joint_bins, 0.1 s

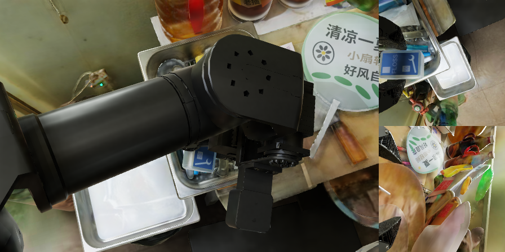R joints 23 -24 -71 -152 3 75 96, 267 -438 278, 75 32 -58, 39 -92 -2, 92. L joints -107 56 -117 -133 -18 -33 -90, 294 228 138, 13 31 -94, 37 87 34, 53. Camera 167 290 757, 27 -8 -96, -24 -97 1

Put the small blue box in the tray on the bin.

128 128 128 128 128 128 128 255 128 128 128 128 128 128 128 109
